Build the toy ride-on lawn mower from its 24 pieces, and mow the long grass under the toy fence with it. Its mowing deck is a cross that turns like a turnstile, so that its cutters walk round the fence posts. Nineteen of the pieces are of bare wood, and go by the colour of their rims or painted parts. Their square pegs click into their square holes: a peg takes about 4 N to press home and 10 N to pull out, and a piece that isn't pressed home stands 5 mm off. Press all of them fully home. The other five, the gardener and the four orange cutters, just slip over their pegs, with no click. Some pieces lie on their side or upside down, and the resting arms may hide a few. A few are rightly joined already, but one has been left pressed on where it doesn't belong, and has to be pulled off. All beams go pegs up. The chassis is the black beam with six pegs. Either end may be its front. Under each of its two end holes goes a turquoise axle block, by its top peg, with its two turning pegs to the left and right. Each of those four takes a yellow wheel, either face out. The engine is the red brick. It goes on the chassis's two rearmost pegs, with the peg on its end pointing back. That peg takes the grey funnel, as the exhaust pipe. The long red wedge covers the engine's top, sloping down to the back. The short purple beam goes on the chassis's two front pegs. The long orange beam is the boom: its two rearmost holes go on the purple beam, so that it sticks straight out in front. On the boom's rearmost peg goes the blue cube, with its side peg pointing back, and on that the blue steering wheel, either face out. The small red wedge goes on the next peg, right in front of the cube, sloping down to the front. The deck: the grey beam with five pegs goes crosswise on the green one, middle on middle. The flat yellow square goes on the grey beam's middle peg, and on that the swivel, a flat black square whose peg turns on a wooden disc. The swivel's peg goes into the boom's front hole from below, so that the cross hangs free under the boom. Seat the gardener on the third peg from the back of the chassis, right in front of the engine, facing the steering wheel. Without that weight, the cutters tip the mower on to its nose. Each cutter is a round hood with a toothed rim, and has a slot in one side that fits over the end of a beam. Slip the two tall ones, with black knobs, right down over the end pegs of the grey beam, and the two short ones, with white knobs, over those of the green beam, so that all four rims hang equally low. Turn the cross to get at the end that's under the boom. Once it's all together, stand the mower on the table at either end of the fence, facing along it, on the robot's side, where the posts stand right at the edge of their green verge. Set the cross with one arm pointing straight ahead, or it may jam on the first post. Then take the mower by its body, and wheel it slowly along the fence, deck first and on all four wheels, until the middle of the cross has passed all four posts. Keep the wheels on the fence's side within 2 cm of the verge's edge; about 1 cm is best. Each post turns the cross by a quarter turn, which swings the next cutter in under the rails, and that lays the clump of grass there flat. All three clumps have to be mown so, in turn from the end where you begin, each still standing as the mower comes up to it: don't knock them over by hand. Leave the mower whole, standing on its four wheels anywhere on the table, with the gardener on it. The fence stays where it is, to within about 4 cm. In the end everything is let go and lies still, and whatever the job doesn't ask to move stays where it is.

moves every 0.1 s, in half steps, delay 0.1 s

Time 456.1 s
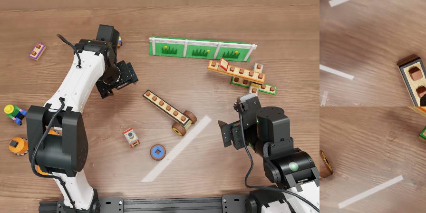C570 R553685310477572566593497536093 L467703340523597507589476538077

L436470503534540482500
L443468500533536485500
L441466501538536487500
L439466502542538488500
L447466499539534491500
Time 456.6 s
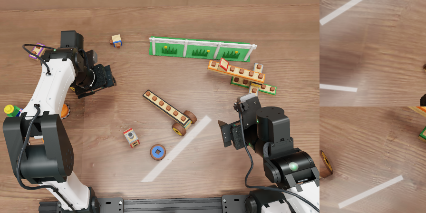C570 R553685310477572566593497536093 L452703340532593517592465519077

L444468498540534495500
L442468498545536495500
L453466499541530497500
L448466497544532500500
L444464496547534503500
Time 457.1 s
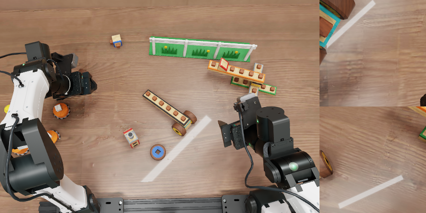C570 R553685310477572566593497536093 L438704339537588530592462500077

L454466496541528503500
L454466496544530506500
L452468495550532510500
L441470493554534515500
L446474491552534516500
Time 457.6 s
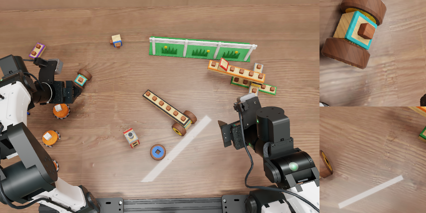C570 R553685310477572566593497536093 L423704337537582544593469481077

L471472495542530513500
L487482500540530512500
L498490505538530512500
L499496503535528511500
L503492501526522508500
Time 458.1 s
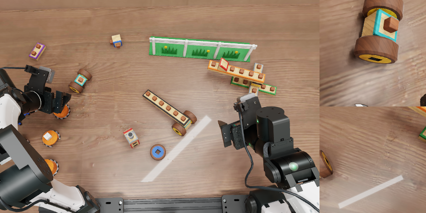C570 R553685310477572566593497536093 L418706336537575554591483462077

L508492504520516504500
L511492509515512501500
L514496510512510498500
L517498511509510497500
L519504513509508497500
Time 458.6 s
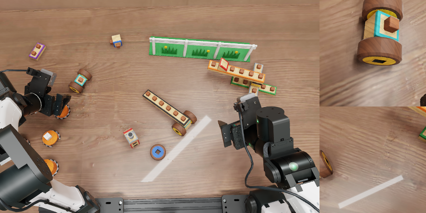C570 R553685310477572566593497536093 L417707337537574557589488457077

L518502511509508497500
L519498506507508496500
L518494504507508496500
L516492505507508496500
L516490505507508496500
